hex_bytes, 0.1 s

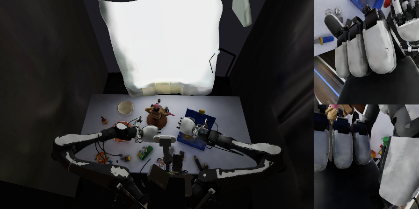R 190 1058 490, 3 99 16, 87 5 -49, 15, tips 34 94 73, 35 53 77, 22 77 10, 38 76 -3, 52 74 -17. L -65 1056 439, 0 100 0, 100 0 -6, 33, tips 32 -97 74, 33 -39 77, 21 -71 12, 36 -70 -1, 51 -70 -13. Camera 1200, -1 85 53, 100 2 0

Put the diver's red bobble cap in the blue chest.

8148448417EB7EA82EFFF80080080080080080080080080080080080080080080080080080080080080098E800800800800800800800800800800800800800800800
